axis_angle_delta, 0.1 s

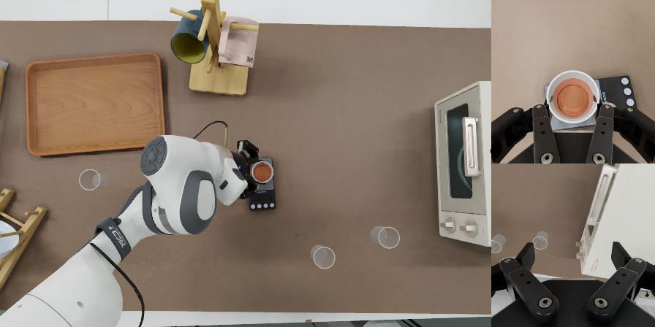R 502 -452 373, -8 -5 -100, 22 -98 3, 87. L 485 -58 52, -3 -57 -82, -100 6 0, 50. Camera 434 -16 865, 9 0 -100, 0 -100 0

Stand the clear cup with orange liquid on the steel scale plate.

left position: 0.0 0.1 -0.6; rotation: 0.98 0.18 0.08 0.1; gripper: 5.1
